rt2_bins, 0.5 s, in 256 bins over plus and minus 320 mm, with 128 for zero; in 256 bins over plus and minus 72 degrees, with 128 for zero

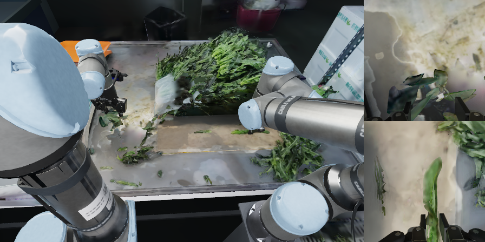R 340 -338 80, 0 0 -100, -100 7 0, 21. L 473 220 93, -1 0 -100, -26 -97 0, 56. Camera -113 5 725, 63 -8 -77, -12 -99 1

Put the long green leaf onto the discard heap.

0 128 128 128 128 128 128 194 128 128 130 128 128 128 92
